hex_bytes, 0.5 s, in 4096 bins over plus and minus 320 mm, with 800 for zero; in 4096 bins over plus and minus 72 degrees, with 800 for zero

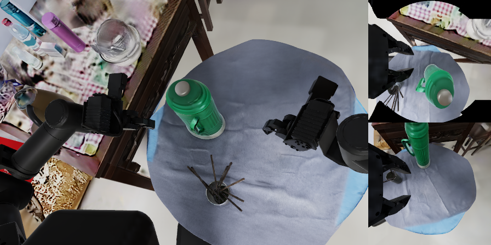R 48 774 225, -21 96 20, 81 28 -52, 75. L -379 741 301, 4 98 21, 99 -2 -12, 49. Camera 1062, -29 89 35, 95 31 0

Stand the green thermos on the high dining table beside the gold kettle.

7FF7FC7FC7FF8018024DF801ACA8AC7A37CA911889
